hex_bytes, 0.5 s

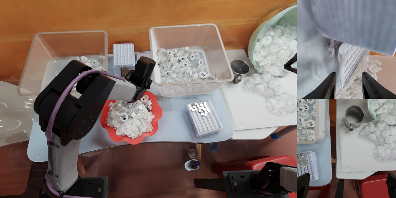R 420 338 268, -2 88 47, 100 -1 6, 90. L 1 618 443, 14 59 80, 2 -80 59, 30. Camera 652, 2 90 44, 100 -2 0

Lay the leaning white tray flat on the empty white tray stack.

8008008008008008000007EF80C89C80D81F7E3AD4
